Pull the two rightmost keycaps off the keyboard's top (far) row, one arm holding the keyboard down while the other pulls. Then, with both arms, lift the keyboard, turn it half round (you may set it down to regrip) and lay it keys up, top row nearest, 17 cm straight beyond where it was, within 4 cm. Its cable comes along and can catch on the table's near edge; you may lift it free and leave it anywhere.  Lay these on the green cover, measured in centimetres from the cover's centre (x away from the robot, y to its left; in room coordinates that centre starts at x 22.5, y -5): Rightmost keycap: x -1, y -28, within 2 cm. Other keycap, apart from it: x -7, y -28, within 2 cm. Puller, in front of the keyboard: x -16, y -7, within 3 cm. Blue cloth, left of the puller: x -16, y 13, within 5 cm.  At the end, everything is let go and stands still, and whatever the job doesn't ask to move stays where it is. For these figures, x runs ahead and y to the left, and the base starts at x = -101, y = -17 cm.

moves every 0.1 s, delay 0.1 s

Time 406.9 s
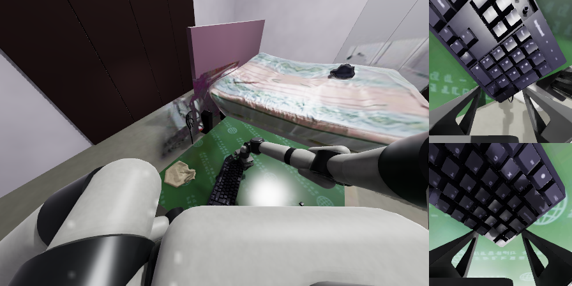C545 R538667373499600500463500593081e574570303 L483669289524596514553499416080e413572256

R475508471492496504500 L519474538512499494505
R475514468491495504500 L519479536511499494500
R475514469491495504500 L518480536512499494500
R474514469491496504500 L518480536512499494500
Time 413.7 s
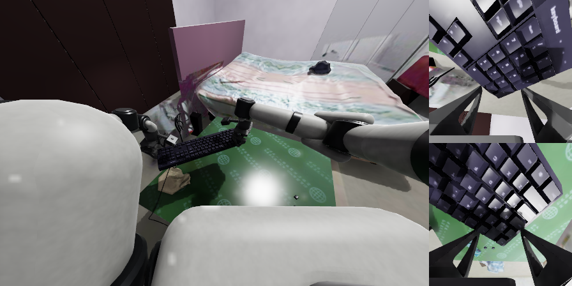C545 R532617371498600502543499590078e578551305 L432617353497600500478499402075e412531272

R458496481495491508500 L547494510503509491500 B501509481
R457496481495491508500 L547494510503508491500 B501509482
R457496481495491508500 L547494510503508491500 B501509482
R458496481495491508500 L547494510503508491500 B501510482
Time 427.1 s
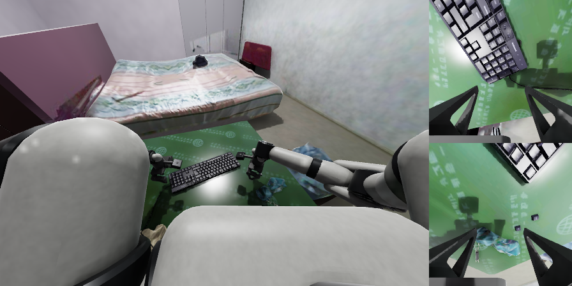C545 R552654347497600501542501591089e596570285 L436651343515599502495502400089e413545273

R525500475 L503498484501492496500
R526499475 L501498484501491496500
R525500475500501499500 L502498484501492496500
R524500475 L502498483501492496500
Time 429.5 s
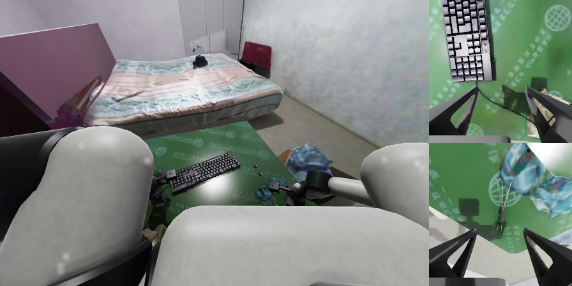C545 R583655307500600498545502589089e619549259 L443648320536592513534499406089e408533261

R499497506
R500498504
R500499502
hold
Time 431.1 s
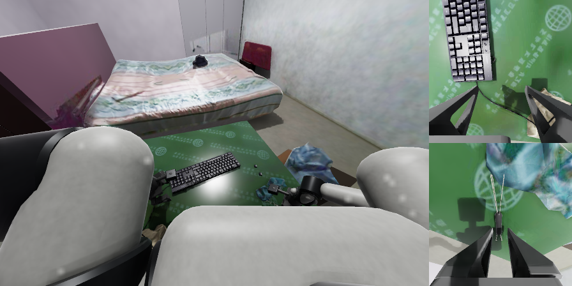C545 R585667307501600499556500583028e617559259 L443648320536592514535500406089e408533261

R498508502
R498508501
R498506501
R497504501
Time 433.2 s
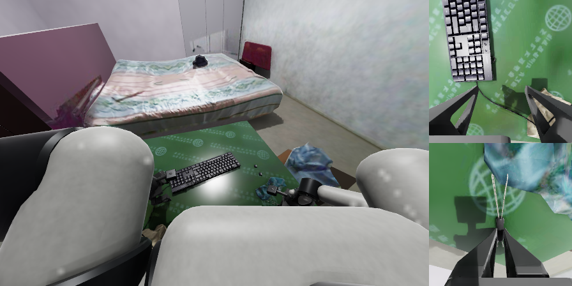C545 R585670308500600500556500583012e616561259 L443648320536592514535500406089e408533261

R501458500500499499490
R485467509501493499490
R476486512501489498490
R471497507499490500490
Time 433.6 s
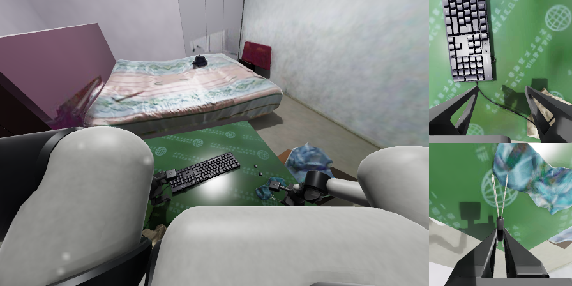C545 R583658308502600501551498586012e618553259 L443648320536592514535500406089e408533261

R465499506499490502490
R467496513501488500490
R467497513501489500490
R468498512500490500490
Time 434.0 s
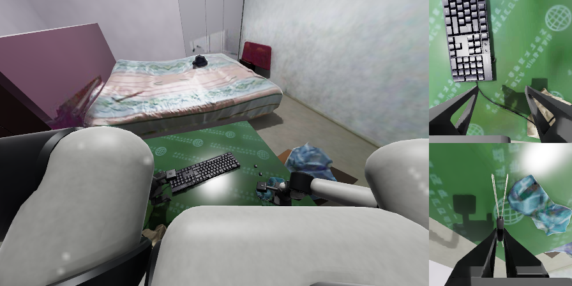C545 R571658310500600500538500592012e615558262 L443648320536592514535500406089e408533261

R468499512500489499490e485506523
R469498513501490500490
R468496515501490500490
R468497515501489499490
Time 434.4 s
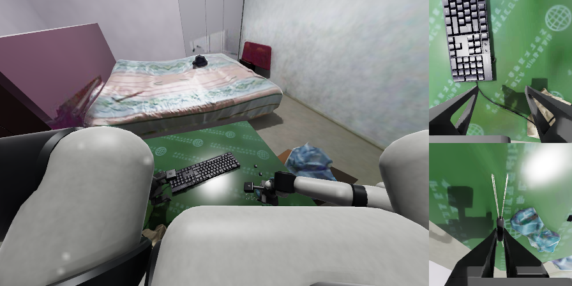C545 R558659313499600499524501597012e610562270 L443648320536592514535500406089e408533261

R468498511500489500490
R467498512501489500490
R467498513501488499490
R466497511500489500490
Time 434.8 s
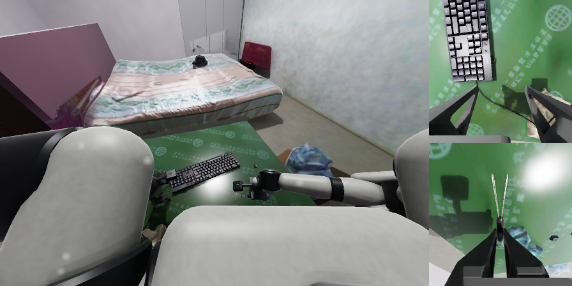C545 R546659317501600499509501600012e603565278 L443648320536592514535500406089e408533261

R465498512501488501490
R467500512501488500490
R469501509500489500490
R479507507501493501490
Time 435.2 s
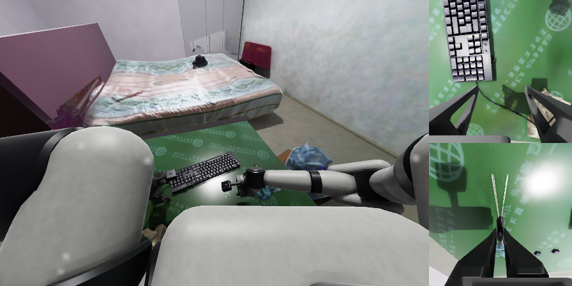C545 R532660322501600499492501600012e594567287 L443648320536592514535500406089e408533261

R491513504501497500490
R497516501
R498513501
R494509500500498501490
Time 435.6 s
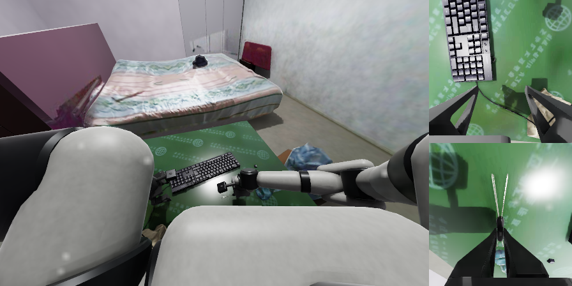C545 R529665323502600499488501599012e590569289 L443648320536592514535500406089e408533261

R495507502
R498507503
R498505503
R498505503
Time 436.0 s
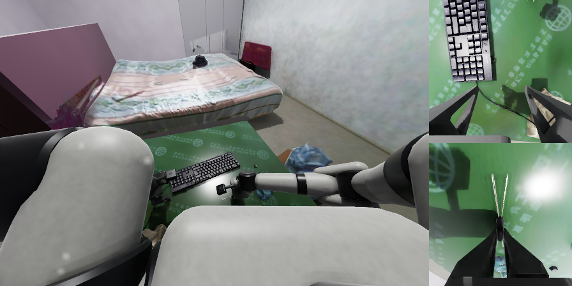C545 R528668323501600498487502599012e588571288 L443648320536592514535500406089e408533261

R498506503
R498503503
R498500502
R499499502
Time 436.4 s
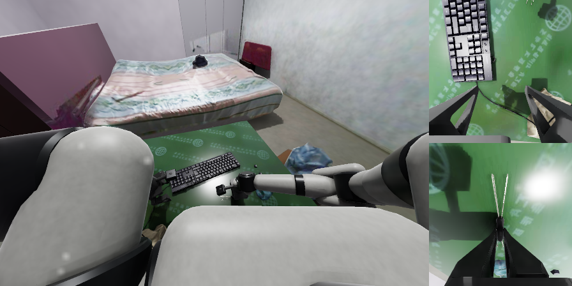C545 R527670323501600498487502599012e587572288 L443648320536592514535500406089e408533261

R499499502
R499499502
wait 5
R500500500500500500516
R500500500500500500516
R500500500500500500514
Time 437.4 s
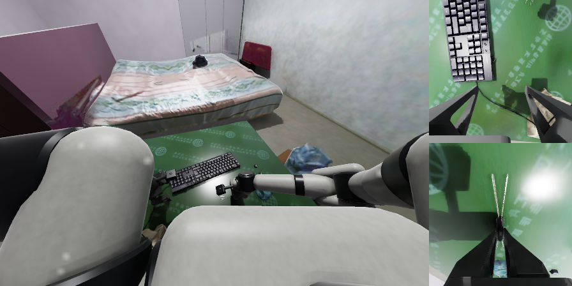C545 R527670323501600499486501599019e587573288 L443648320536592514535500406089e408533261

hold
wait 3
R500492500
R500484500
R502472499
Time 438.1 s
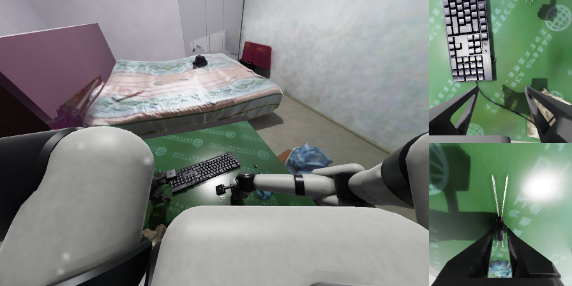C545 R526669324500600500486500599026e587572288 L443648320536592514535500406089e408533261

R509465499
R511469496
R522480496499503501500 L514500501
R533488496499506503500 L529500502500499499500
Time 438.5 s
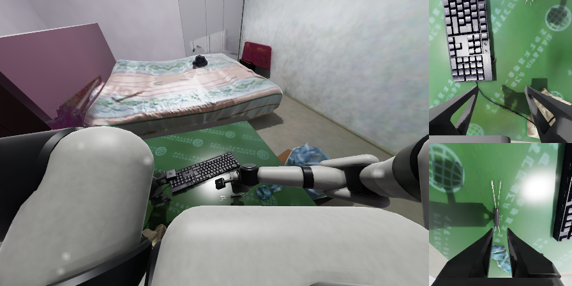C545 R526657325499600501486499599026e591566290 L443648320536592514535500406089e408533261

R540493497499508503500 L538500503
R539494496499508504500 L540500506501499498500
R535495494499507505500 L538500506501498499500
R536497494499507504500 L537499506501498498500
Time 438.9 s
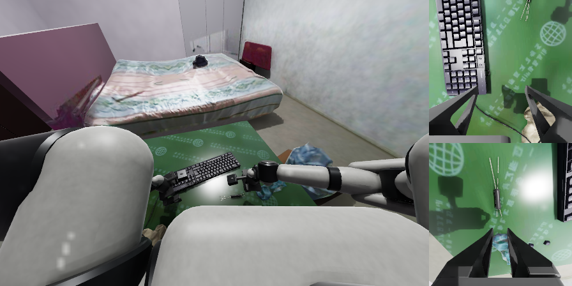C545 R539652325492600502495497600026e603560282 L457649320537592514537500407089e409538263

R537496494499507504500 L539499506
R537495494499507505500 L539500505502499499500
R537495496500507505500 L539499504501499498500
R537496495499507504500 L540499504501499498500
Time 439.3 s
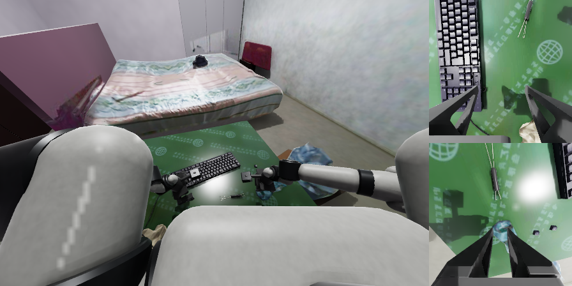C545 R551650325486599504503496600026e611554274 L469649322538591517539501408089e410544266

R536495494499507505500 L538500505501498498500
R534495495500507505500 L540500502
R536495495499507504500 L539501502500499498500
R536495495499507504500 L540500503
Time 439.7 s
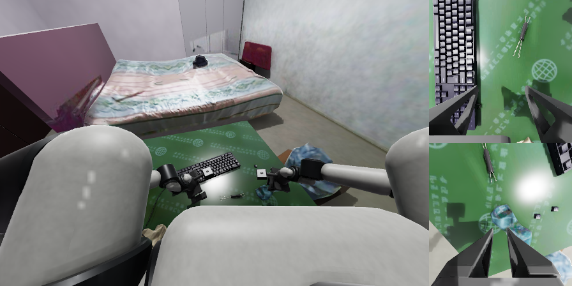C545 R564648325479597507513496599026e616546267 L483649323539590519541501409089e414552270

R537495498500507504500 L540500502501499498500
R539496497499508504500 L539500503
R538495496499508505500 L538502502500498498500
R537495497500507504500 L538501503e520530506
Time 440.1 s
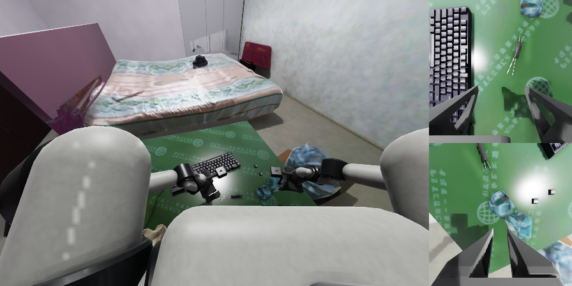C545 R578646324470595510523497597026e619537262 L500649324541589521543501410089e420564274

R537495497500507504500 L537501502500498499500
R536494497500508505500 L537500505501498499500
R536494497499507504500 L537500506501499498500
R537494497499507504500 L536500507501498498500
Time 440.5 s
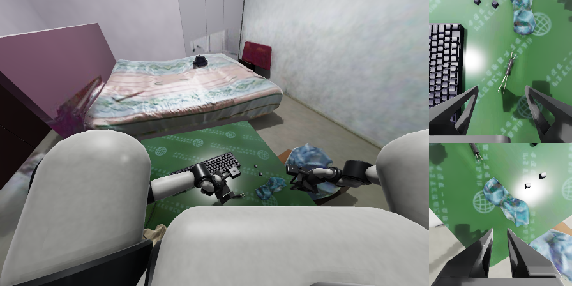C545 R590644324465593514531498595026e620532260 L513650324542588521545500411089e427574276

R535494498500507505500 L536500506
R534495496500507505500 L536499506501498499500e531528499
R521497496499505502500 L537499506502498499500e533528496
R507498497 L539501503501498498500
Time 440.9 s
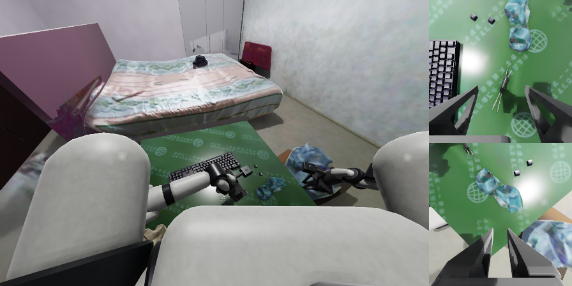C545 R605642324461590519540498592026e620530258 L528650326543587524547501412089e440584278

R499498499 L537500503
R498499499 L536499505501498499500
L537499504e537519495
L535500502501499499500e536518493
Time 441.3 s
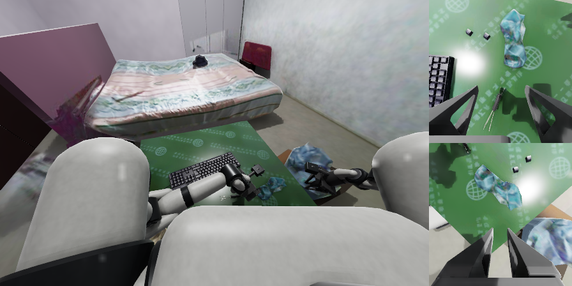C545 R606642324461590519541499591026e620529258 L542651327543586526549501413089e452591278

L524499501
L517500503
L516500504500499500500
L517499503e520507494
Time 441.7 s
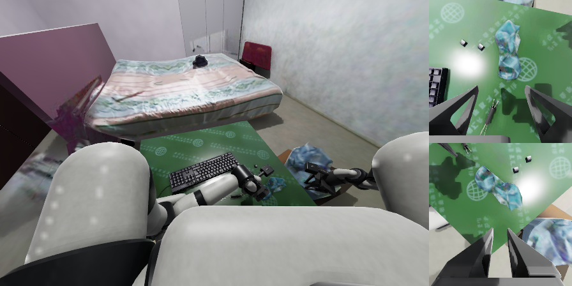C545 R606642324461590518541499591026e620529258 L551651327544586527550501413089e461596276

L514498503500499499500e518507493
L512500500
L509501502
L508500503
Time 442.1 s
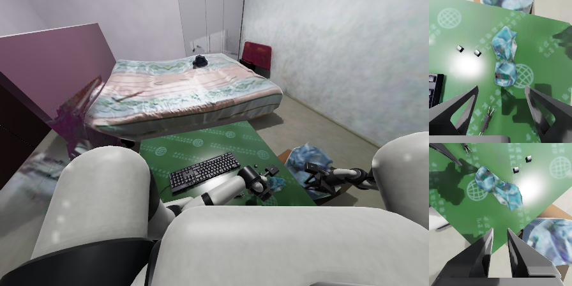C545 R606642324461590518541499591026e620529258 L557651328545585527551500414089e467598275

L508499503501499500500
L508499502e511504495
L506500502e510504494
L505500500
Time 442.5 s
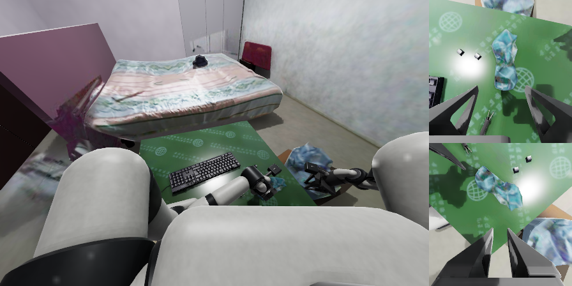C545 R606642324461590518541499591026e620529258 L560651328545585528551502414089e470599274

L500500502
L499500503
L499500502
L499500502
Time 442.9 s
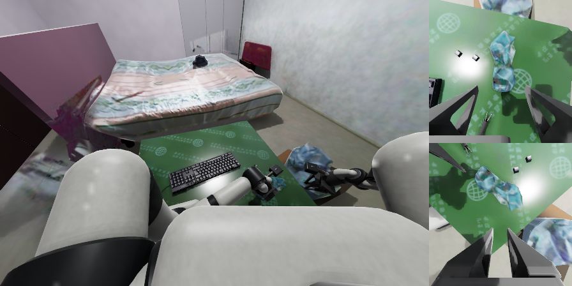C545 R606642324461590518541499591026e620529258 L561651328545585528551501414089e472599273

hold
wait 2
L508509499500499500500
L516518497500498500500
L517522496
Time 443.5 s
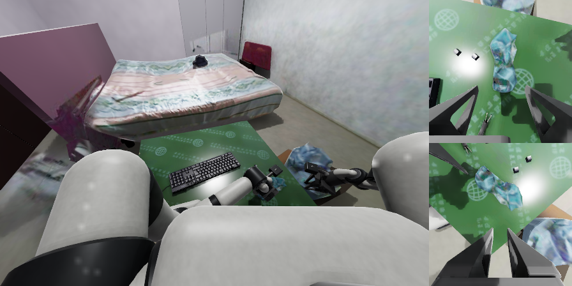C545 R606642324461590518541499591026e620529258 L562654328544586527552501415089e474599273

L514518499501498499500
L508512501
L504511501
L502510503
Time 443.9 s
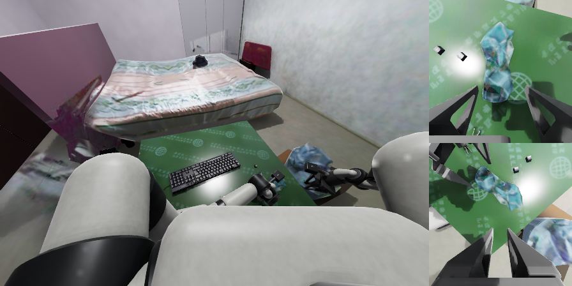C545 R606642324461590518541499591026e620529258 L566662326544586527553500415089e479600271

L500510502e505502494
L501508501e504502494
L503506499
L503504500
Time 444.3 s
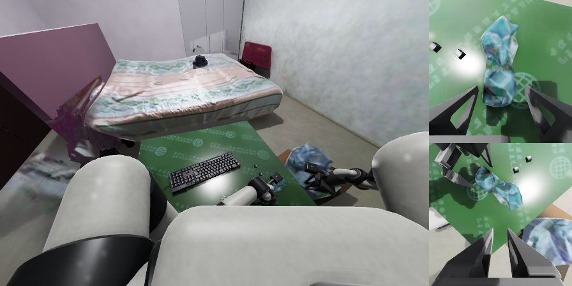C545 R606642324461590518541499591026e620529258 L566667327543586529554501416089e480601270

L502504502
L502505501
L501503501
L501501500
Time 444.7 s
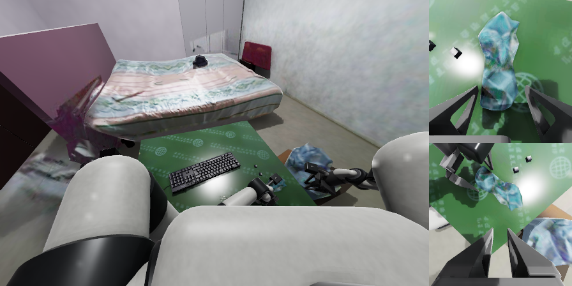C545 R606642324461590518541499591026e620529258 L566669327543586529554501416089e481601270

L502500501
L501500501500500499495
L501499501500500499495
L501498501500500499495
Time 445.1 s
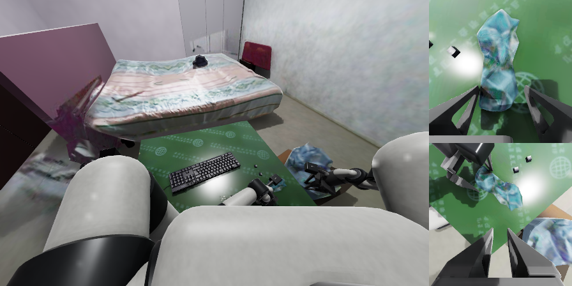C545 R606642324461590518541499591026e620529258 L566670327543586528554501416085e481601270

L502498502501500499495
L501498501501500499495
L501499501500500500495
L500499501500500500495
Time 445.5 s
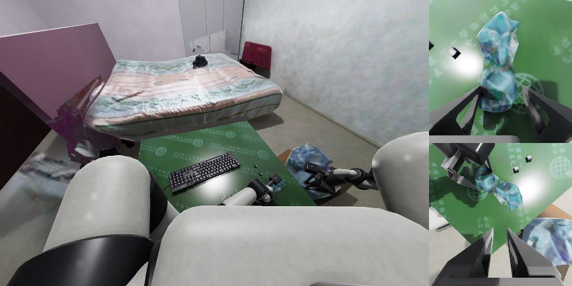C545 R606642324461590518541499591026e620529258 L567670327544585529554501416078e481601270

L500499500500500500495
L500499500500500500495
L499500500500500500495
L500500500500500500495
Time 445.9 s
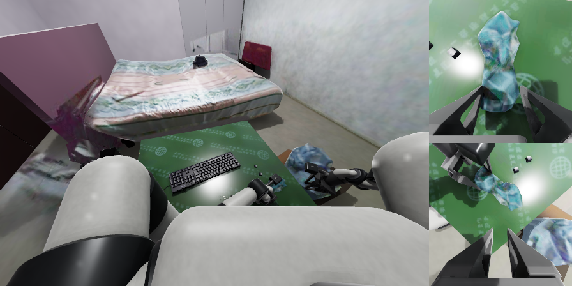C545 R606642324461590518541499591026e620529258 L567670327544585529554501416070e481601270

L500499500500500500495
L500499501500500500495
L500500500500500500495
L500500500500500500495
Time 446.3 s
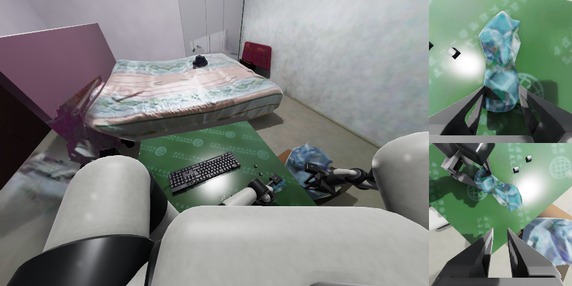C545 R606642324461590518541499591026e620529258 L567670327544585529554501416062e481601270

L500499500500500500495
L500499500500500500495
L500500500500500500495
L500500500500500500495
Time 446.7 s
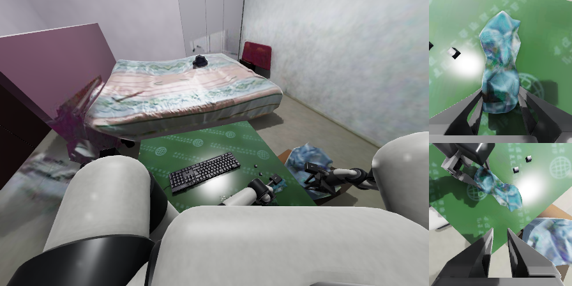C545 R606642324461590518541499591026e620529258 L567670327544585529554501416059e481601270

L500499500500500500507
hold
hold
hold
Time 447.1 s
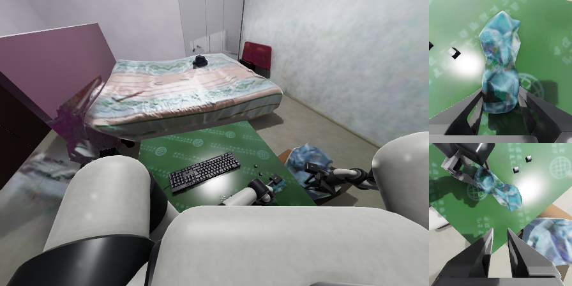C545 R606642324461590518541499591026e620529258 L567670327544585529554501416059e481601270

L498495498
L496490497
L495482494500503500500
L492481490500506501507
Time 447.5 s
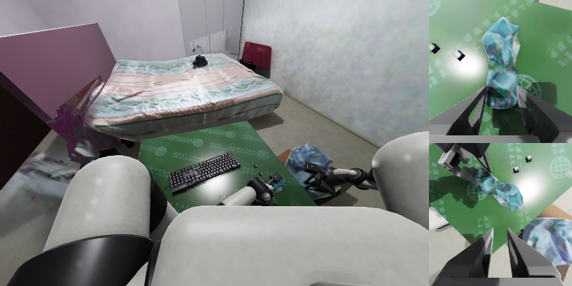C545 R606642324461590518541499591026e620529258 L566666327545585529554500416056e480601270

L494488493500505501500
L497496498
L500500497499501500507
L500501496
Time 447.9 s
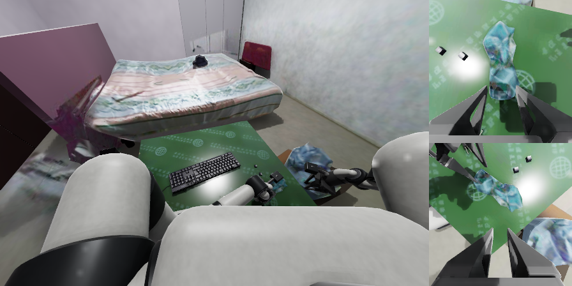C545 R606642324461590518541499591026e620529258 L565662326545585528551501414053e476601270

L500501496
L500501497500501500495
L500500497500501500495
L500500499500500500495
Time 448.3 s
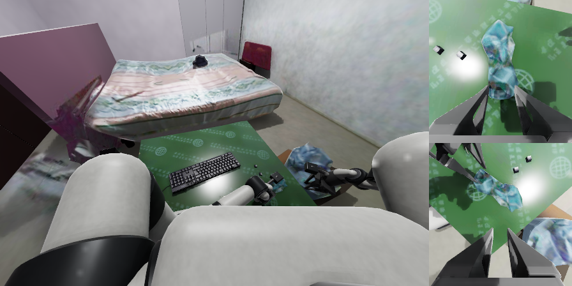C545 R606642324461590518541499591026e620529258 L565662325546585527550501414049e476601270

L501499500500500500495
L501499500500500500495
L501498500500500500495
L500499500500500500495
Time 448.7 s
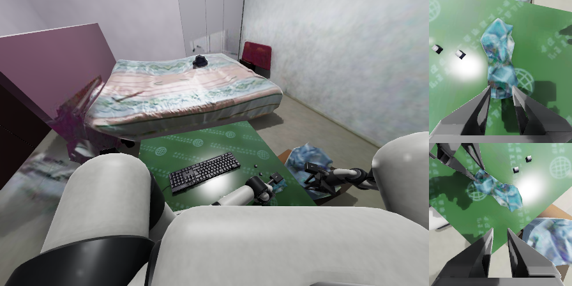C545 R606642324461590518541499591026e620529258 L564663325545585527550500413041e476601270

L500500500500500500495
L500499500500500500495
L500499501500500500495
L500499500500500500495
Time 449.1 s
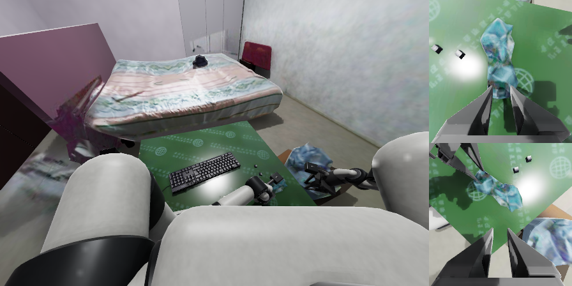C545 R606642324461590518541499591026e620529258 L564663325545585526550500413032e476601270

L500499500500500500495
L500500500500500500495
L500499500500500500495
L500500500500500500495
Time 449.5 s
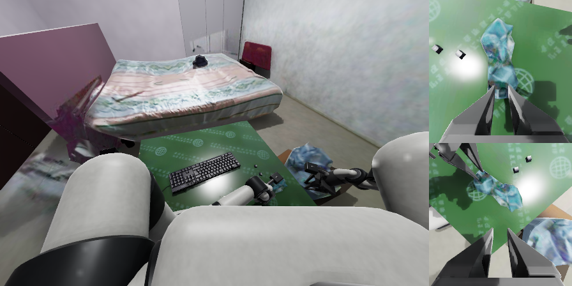C545 R606642324461590518541499591026e620529258 L564663325545585527550500413024e476601270

L500500500500500500495
L500499500500500500495
L500499500500500500495
L500500500500500500495
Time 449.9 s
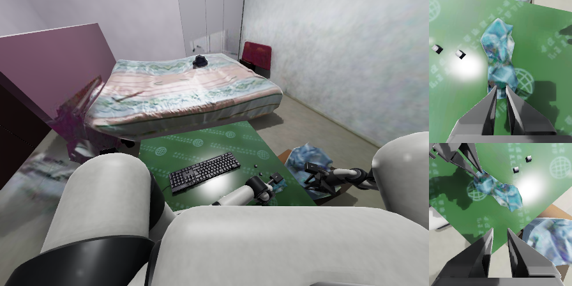C545 R606642324461590518541499591026e620529258 L564663325545585527550500413017e476601270

L500499500500500500495
L500499500500500500495
L500500500500500500495
L500499500500500500495
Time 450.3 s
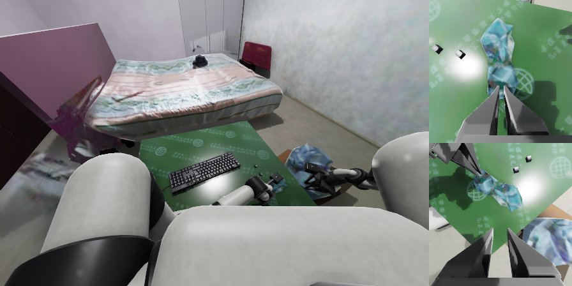C545 R606642324461590518541499591026e620529258 L564663325545585527550500413007e476601270

hold
hold
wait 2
L500499500500500500540
L500499500500500500540
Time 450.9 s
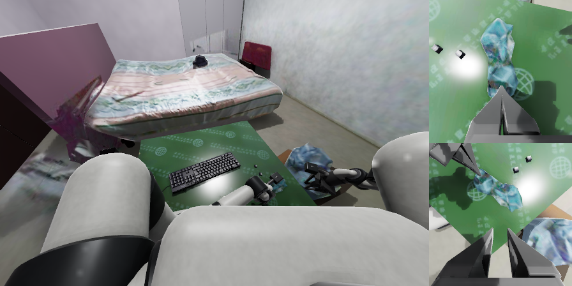C545 R606642324461590518541499591026e620529258 L564663325545585526550500413000e476601270

L501499500500500500540
L500500500500500500540
L500500500500500500540
L500500500500500500526
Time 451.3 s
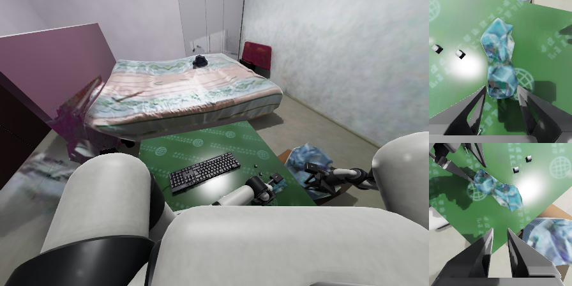C545 R606642324461590518541499591026e620529258 L564663325545585526550500413068e476601270

L500500500500500500510
hold
hold
hold
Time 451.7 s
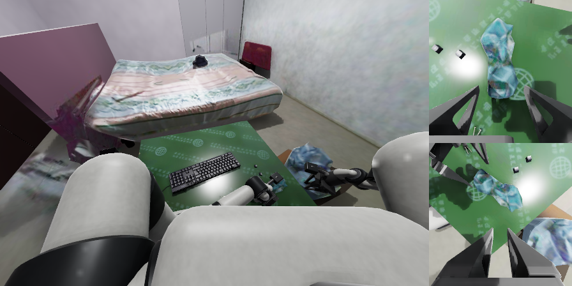C545 R606642324461590518541499591026e620529258 L564663325545585526550500413085e476601270

hold
L506501503500498500500
L512502505
L511500505
L508501507501497500500
L506506507501496500500
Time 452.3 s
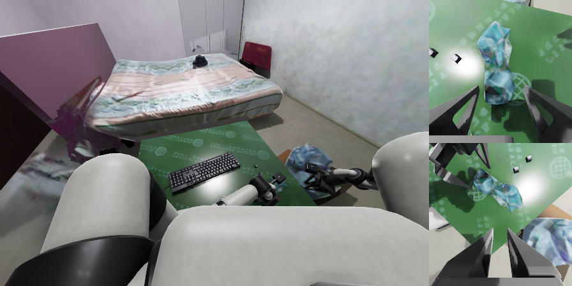C545 R606642324461590518541499591026e620529258 L568663325545586526550499414085e479600271

L506506505501497500500
L503505504
L500506504
L499508503
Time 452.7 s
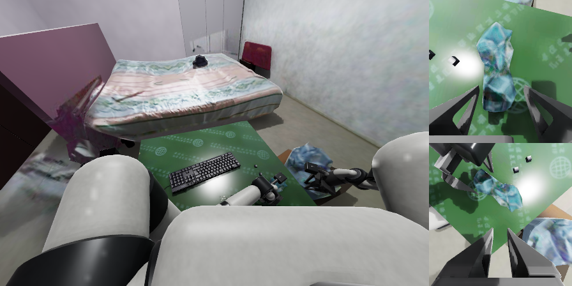C545 R606642324461590518541499591026e620529258 L570666326545585527552500415085e483600271

L499508502
L499506502
L499503503
L500501502
